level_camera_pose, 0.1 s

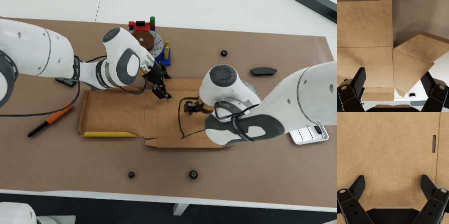R 163 833 463, 0 97 22, 100 0 0, 87. L 37 824 569, 56 83 0, 1 0 100, 87. Camera 837, 3 87 49, 100 -4 0
R541708366500597522600500500087 L509706392556583500501500600087

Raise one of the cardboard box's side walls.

R541712365500598521600500500087 L510704390558582500500500600088
